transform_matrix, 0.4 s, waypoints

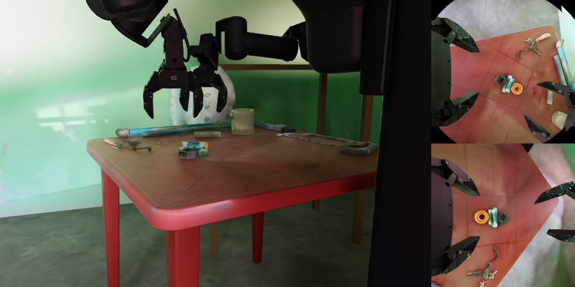R 444 -92 114, -11 33 -94, 95 32 0, 108. L 384 98 123, 24 -24 -94, -71 -71 0, 108. Camera -271 818 257, 57 -80 -20, -81 -58 0
right matrix: -0.298 0.948 -0.108 0.444 0.889 0.317 0.330 -0.092 0.347 0.003 -0.938 0.114; gripper: 0.108
left matrix: 0.664 -0.709 0.239 0.384 -0.666 -0.706 -0.242 0.098 0.340 0.001 -0.941 0.123; gripper: 0.108

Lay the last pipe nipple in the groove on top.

done
